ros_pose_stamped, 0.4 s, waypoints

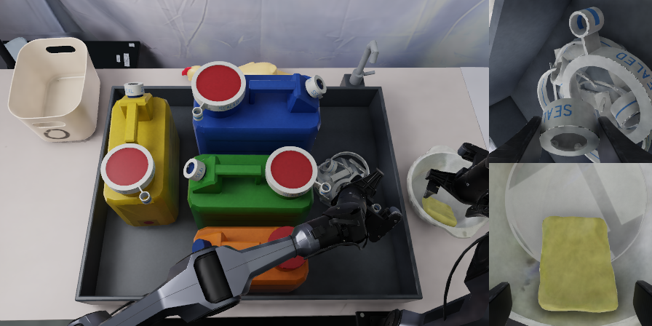R 278 -463 103, -1 1 -100, -50 -87 0, 90. L 308 -248 108, 57 -34 -75, -48 59 -64, 39. Camera 2 23 920, 42 -2 -91, -2 -100 1
right_pose: {position: {x: 0.2785, y: -0.4631, z: 0.1033}, orientation: {x: -0.966, y: 0.260, z: 0.007, w: 0.001}}
right_gripper: {position: 0.0898}
left_pose: {position: {x: 0.3078, y: -0.2479, z: 0.1084}, orientation: {x: -0.350, y: 0.866, z: -0.286, w: 0.214}}
left_gripper: {position: 0.0394}

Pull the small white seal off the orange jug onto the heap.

right_pose: {position: {x: 0.2786, y: -0.4638, z: 0.1027}, orientation: {x: -0.966, y: 0.260, z: 0.007, w: 0.001}}
right_gripper: {position: 0.0903}
left_pose: {position: {x: 0.3082, y: -0.2478, z: 0.1059}, orientation: {x: -0.350, y: 0.866, z: -0.286, w: 0.215}}
left_gripper: {position: 0.0000}
